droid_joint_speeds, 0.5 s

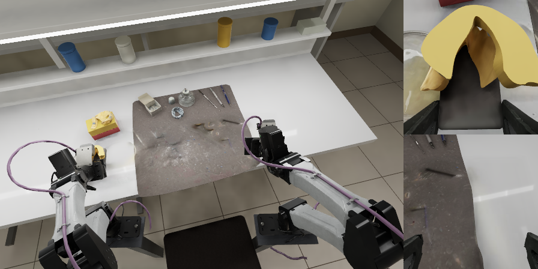R joints 23 57 26 -12 17 15, 287 -240 125, 77 1 -64, 1 -100 0, 89. L joints 33 46 20 -29 16 18, 210 393 82, 62 8 -78, 16 -99 3, 54. Camera -150 -22 861, 54 1 -84, -1 -100 -2

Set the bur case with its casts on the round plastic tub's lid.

[0.00, 0.00, 0.00, 0.00, 0.00, 0.00, 0.00, 0.03, 0.01, 0.00, 0.01, 0.02, 0.02, 0.85]
